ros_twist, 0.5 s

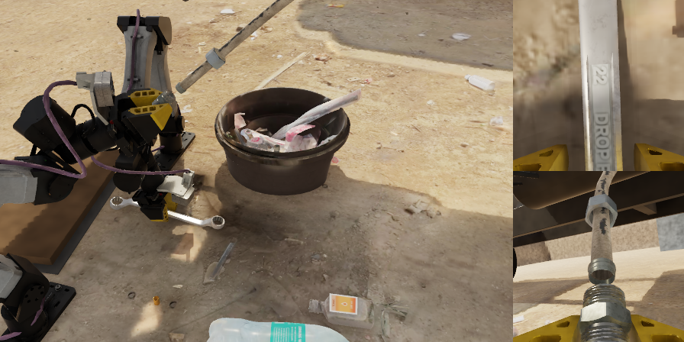R 213 -80 388, 84 38 39, 46 -88 -13, 23. L 111 50 15, 29 2 -96, -3 -100 -3, 35. Camera 549 -677 743, -23 77 -59, 96 28 0

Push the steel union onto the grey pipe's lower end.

right_twist: {linear: {x: 0.004, y: 0.002, z: 0.004}, angular: {x: 0.00, y: 0.00, z: 0.00}}
right_gripper: {position: 0.000}
left_twist: {linear: {x: 0.000, y: 0.002, z: 0.024}, angular: {x: 0.00, y: 0.00, z: 0.00}}
left_gripper: {position: 0.036}
